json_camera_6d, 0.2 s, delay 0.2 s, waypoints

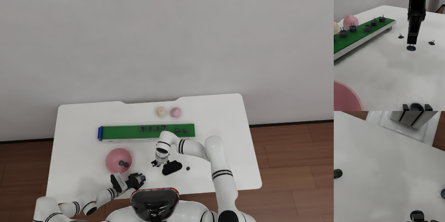R -43 288 1196, -10 47 88, -90 34 -28, 1. L -141 375 1230, 66 -15 74, 56 75 -35, 30. Camera 1296, -1 -40 -92
{"right": {"position": [-0.043, 0.288, 1.196], "rotation": [0.428, 0.818, -0.385, -0.898, 0.337, -0.282], "gripper": 0.001}, "left": {"position": [-0.141, 0.375, 1.230], "rotation": [0.496, -0.645, -0.581, 0.564, 0.748, -0.349], "gripper": 0.030}}

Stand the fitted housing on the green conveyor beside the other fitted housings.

{"right": {"position": [-0.073, 0.298, 1.184], "rotation": [0.553, 0.760, -0.340, -0.824, 0.440, -0.357], "gripper": 0.000}, "left": {"position": [-0.139, 0.377, 1.232], "rotation": [0.434, -0.606, -0.667, 0.549, 0.765, -0.338], "gripper": 0.017}}
